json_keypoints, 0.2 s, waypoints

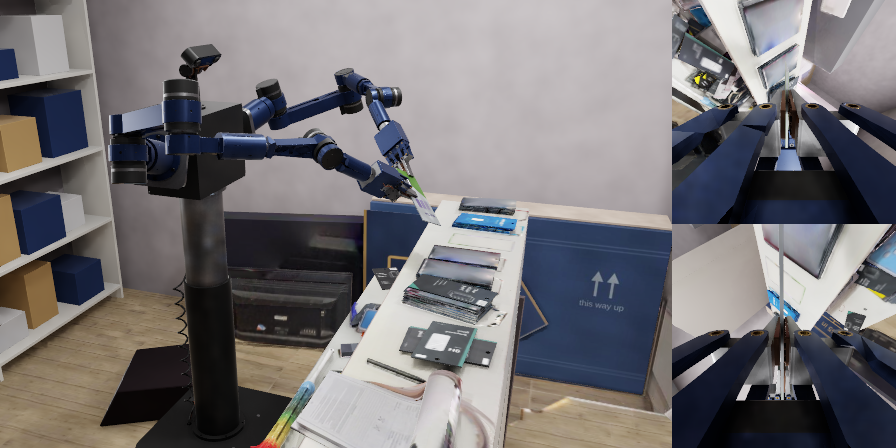R 647 -36 500, 44 77 -47, -71 -2 -70, 3. L 613 58 531, 54 -64 -54, 71 1 70, 3. Camera 1024 -1677 1022, -32 88 -34, 94 34 0
{"right": {"points": [594.1, -127.7, 555.5, 655.0, -35.3, 507.5, 638.8, -35.7, 491.6]}, "left": {"points": [548.2, 134.8, 595.9, 621.4, 57.8, 539.1, 605.3, 57.4, 523.3]}}

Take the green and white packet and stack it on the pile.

{"right": {"points": [594.0, -127.6, 555.3, 654.0, -35.3, 506.4, 639.7, -35.7, 492.4]}, "left": {"points": [548.6, 136.6, 594.4, 620.9, 59.8, 536.3, 606.6, 59.5, 522.3]}}
